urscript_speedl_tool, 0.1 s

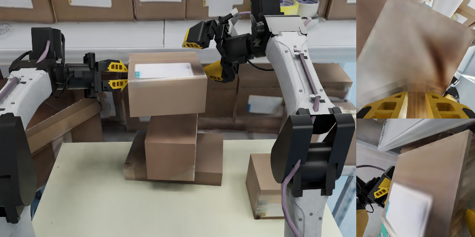R 45 348 714, -85 38 38, 49 83 27, 94. L -131 390 699, 86 24 44, -2 -86 50, 16. Camera 740, 0 60 80, 100 0 0

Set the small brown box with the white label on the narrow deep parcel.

speedl(in_tool([0.025, 0.150, 0.007, 0.01, 0.08, 0.04]), a=5) # right
rq_move(0) # right
speedl(in_tool([0.063, -0.070, 0.088, 0.03, -0.11, 0.05]), a=5) # left
rq_move(211) # left
